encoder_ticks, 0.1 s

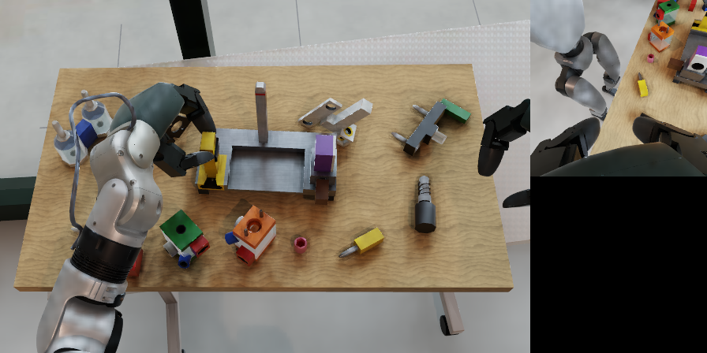R joints -58 -93 54 3 33 3 35, 279 -218 249, -33 59 -73, 92 36 -12, 33, tips -27 57 124, -25 96 121, -53 37 50. L joints -43 27 -17 4 31 43 -34, 373 96 175, -4 -70 -71, 100 -5 0, 25, tips 18 65 118, 21 98 117, 49 35 46. Camera 1 3 803, 46 3 -89, 1 -100 -3
1389,988,2660,2079,2427,2085,2443,33,-27,57,124,-25,96,121,-53,37,50,1560,2360,1851,2092,2402,2542,1658,25,18,65,118,21,98,117,49,35,46

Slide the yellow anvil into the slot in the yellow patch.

1415,954,2662,2013,2368,2033,2352,42,-27,56,124,-25,96,121,-53,37,50,1564,2371,1859,2097,2393,2527,1663,46,20,59,120,22,101,117,49,35,46
